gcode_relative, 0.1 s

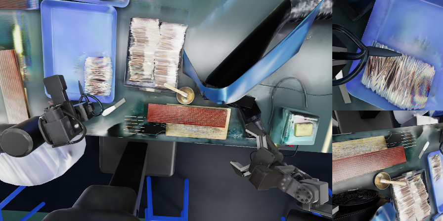R 210 -395 233, 15 52 -84, 96 -26 0, 104. L 261 112 94, 0 0 -100, 34 -94 0, 12. Camera 447 -154 797, -25 -2 -97, 7 -100 1

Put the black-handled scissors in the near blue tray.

T1 G91 G1 X0.0 Y0.0 Z0.0 A0.0 B0.0 C0.0 S104.4
T2 G91 G1 X17.4 Y3.5 Z-0.2 A0.3 B-0.2 C-0.7 S0.0
